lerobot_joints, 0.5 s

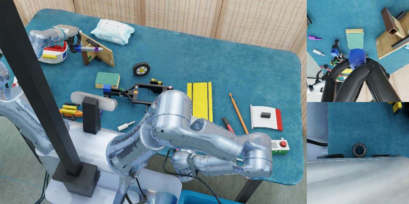R joints 9 -93 2 -110 -61 73 -46, 249 -218 48, 0 50 -87, 100 -1 0, 49, tips -10 92 122, -25 130 144, -25 80 84, -39 82 69, -57 80 62. L joints -45 -65 -35 -112 -10 62 74, 451 263 176, 5 -52 -85, 99 15 -3, 23, tips 25 94 113, 55 113 138, 46 80 85, 53 84 62, 67 80 48. Camera -353 -277 1058, 57 15 -80, 27 -96 1
{"right_j1.pos": 8.8, "right_j2.pos": -92.8, "right_j3.pos": 2.5, "right_j4.pos": -110.2, "right_j5.pos": -61.4, "right_j6.pos": 72.8, "right_j7.pos": -46.0, "right_grip.pos": 47, "right_thumb_x.pos": -10.3, "right_thumb_y.pos": 91.6, "right_thumb_z.pos": 122.3, "right_index_x.pos": -25.2, "right_index_y.pos": 129.8, "right_index_z.pos": 143.5, "right_middle_x.pos": -24.6, "right_middle_y.pos": 80.5, "right_middle_z.pos": 83.6, "right_ring_x.pos": -39.2, "right_ring_y.pos": 82.0, "right_ring_z.pos": 69.1, "right_little_x.pos": -56.7, "right_little_y.pos": 80.0, "right_little_z.pos": 61.6, "left_j1.pos": -44.8, "left_j2.pos": -65.4, "left_j3.pos": -35.5, "left_j4.pos": -111.7, "left_j5.pos": -10.4, "left_j6.pos": 62.4, "left_j7.pos": 73.9, "left_grip.pos": 23, "left_thumb_x.pos": 25.3, "left_thumb_y.pos": 94.0, "left_thumb_z.pos": 112.8, "left_index_x.pos": 55.4, "left_index_y.pos": 112.9, "left_index_z.pos": 138.5, "left_middle_x.pos": 46.2, "left_middle_y.pos": 79.9, "left_middle_z.pos": 84.7, "left_ring_x.pos": 53.1, "left_ring_y.pos": 84.2, "left_ring_z.pos": 61.8, "left_little_x.pos": 66.8, "left_little_y.pos": 80.2, "left_little_z.pos": 48.3}

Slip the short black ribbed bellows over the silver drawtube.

{"right_j1.pos": 9.1, "right_j2.pos": -99.1, "right_j3.pos": 2.4, "right_j4.pos": -102.9, "right_j5.pos": -61.7, "right_j6.pos": 72.5, "right_j7.pos": -45.1, "right_grip.pos": 46, "right_thumb_x.pos": -10.3, "right_thumb_y.pos": 91.6, "right_thumb_z.pos": 122.4, "right_index_x.pos": -25.2, "right_index_y.pos": 129.8, "right_index_z.pos": 143.5, "right_middle_x.pos": -24.6, "right_middle_y.pos": 80.5, "right_middle_z.pos": 83.6, "right_ring_x.pos": -39.2, "right_ring_y.pos": 82.0, "right_ring_z.pos": 69.1, "right_little_x.pos": -56.7, "right_little_y.pos": 80.0, "right_little_z.pos": 61.6, "left_j1.pos": -44.8, "left_j2.pos": -65.3, "left_j3.pos": -35.5, "left_j4.pos": -111.6, "left_j5.pos": -10.4, "left_j6.pos": 62.4, "left_j7.pos": 73.9, "left_grip.pos": 0, "left_thumb_x.pos": 25.4, "left_thumb_y.pos": 94.0, "left_thumb_z.pos": 112.8, "left_index_x.pos": 55.3, "left_index_y.pos": 112.7, "left_index_z.pos": 138.4, "left_middle_x.pos": 46.2, "left_middle_y.pos": 79.9, "left_middle_z.pos": 84.7, "left_ring_x.pos": 53.1, "left_ring_y.pos": 84.2, "left_ring_z.pos": 61.8, "left_little_x.pos": 66.8, "left_little_y.pos": 80.2, "left_little_z.pos": 48.3}
